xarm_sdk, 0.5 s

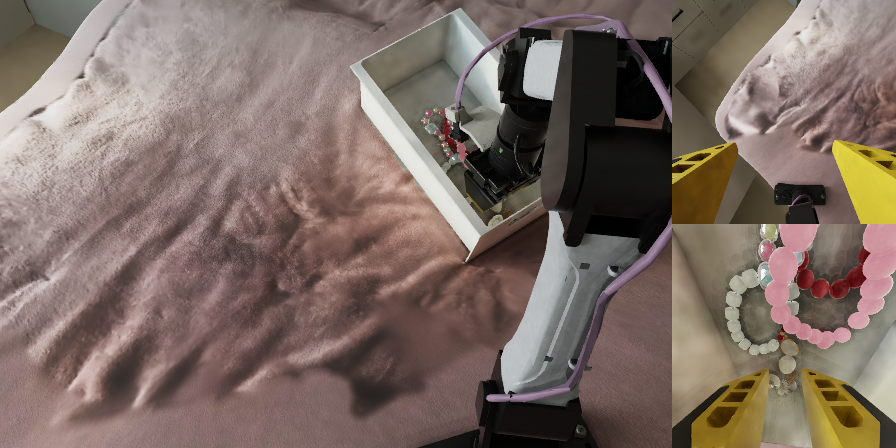R 318 -367 35, 10 -4 -99, 27 -96 7, 32. L 273 275 321, 49 2 -87, 0 -100 -2, 94. Camera -130 5 706, 56 -18 -81, -29 -96 1
right.set_servo_cartesian([318.1, -367.1, 35.2, 176.0, -4.9, 15.8])
right.set_gripper_position(286)
left.set_servo_cartesian([273.1, 274.9, 321.0, -179.0, -29.2, -0.3])
left.set_gripper_position(850)

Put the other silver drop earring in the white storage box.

right.set_servo_cartesian([313.0, -347.2, 114.4, 181.1, -16.1, 16.1])
right.set_gripper_position(647)
left.set_servo_cartesian([273.0, 274.8, 321.1, -179.0, -29.2, -0.2])
